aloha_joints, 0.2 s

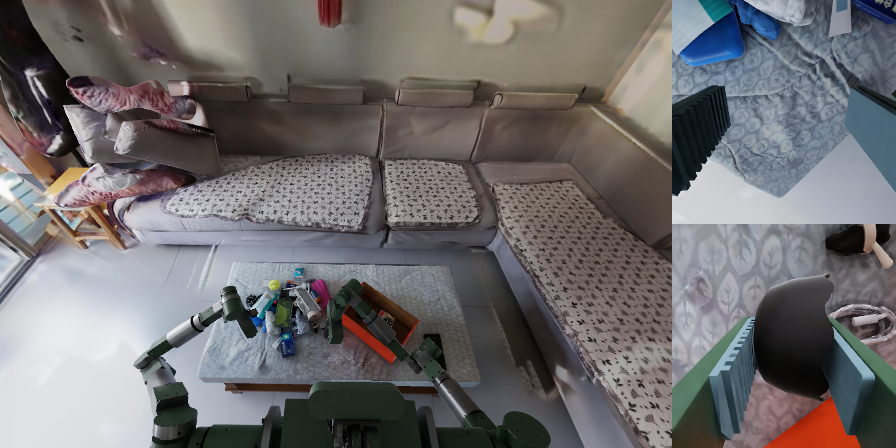R joints 147 -104 -132 -63 37 108 -45, 434 43 63, -2 13 -99, 99 11 0, 33. L joints -126 -54 137 -125 -55 112 -11, 416 363 150, 4 -3 -100, -80 -60 -1, 68. Camera -75 43 1275, 68 -1 -73, 1 -100 2
[-2.194, -0.937, 2.390, -2.179, -0.955, 1.955, -0.187, 0.79, 2.570, -1.818, -2.311, -1.092, 0.641, 1.882, -0.791, 0.39]

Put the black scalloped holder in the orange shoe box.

[-2.194, -0.937, 2.390, -2.179, -0.955, 1.955, -0.187, 0.80, 2.598, -1.835, -2.288, -1.119, 0.651, 1.937, -0.765, 0.31]
